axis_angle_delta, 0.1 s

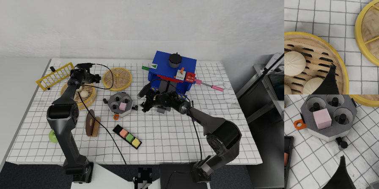R 337 -10 163, 39 46 -80, 82 -57 7, 52. L 514 325 127, 50 2 -87, 8 -100 3, 68. Camera -104 22 910, 55 -2 -84, 0 -100 2

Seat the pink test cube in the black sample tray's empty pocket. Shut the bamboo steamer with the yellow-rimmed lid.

right position: 0.8 7.4 -2.4; rotation: -0.21 0.29 0.93 16.2; gripper: 5.2
left position: 3.9 -6.5 -1.2; rotation: 0.06 -0.60 -0.80 8.7; gripper: 6.8
